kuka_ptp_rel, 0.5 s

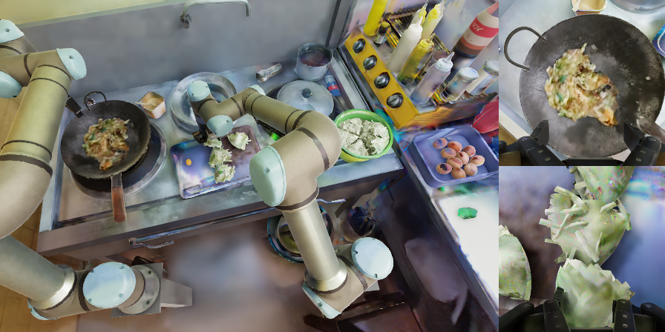R joints 119 -50 80 -120 -91 8, 557 91 51, 0 -1 -100, -37 93 -1, 49. L joints 94 -76 82 -96 -90 -135, 577 549 291, 0 -1 -100, -64 -77 0, 87. Camera -105 -26 1051, 47 -3 -88, -9 -100 -2

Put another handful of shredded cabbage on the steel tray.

R: PTP_REL {A1 -0.02, A2 0.34, A3 0.31, A4 -0.67, A5 0.00, A6 -0.02}
R: GRIP(10.9)
L: GRIP(87.4)
